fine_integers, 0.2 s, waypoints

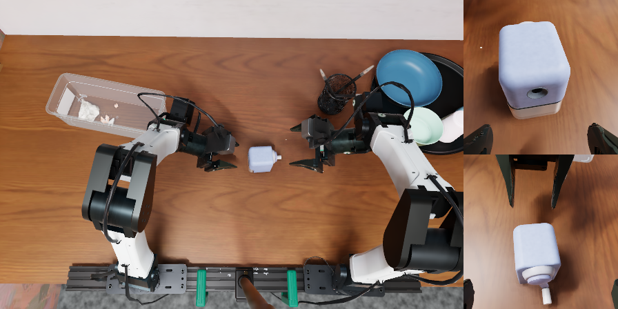R 314 -120 150, 8 85 -53, 100 -7 5, 86. L 315 34 74, -8 -86 -50, -100 9 0, 59. Camera 32 43 895, 33 0 -94, 1 -100 1
31439,-12039,14983,-16578,-15978,-9762,8551,31451,3426,7401,14975,-16420,8578,5934

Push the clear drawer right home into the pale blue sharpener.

30513,-12642,11837,-17108,-16100,-8502,8584,31530,3741,6506,15137,-16405,8472,6039
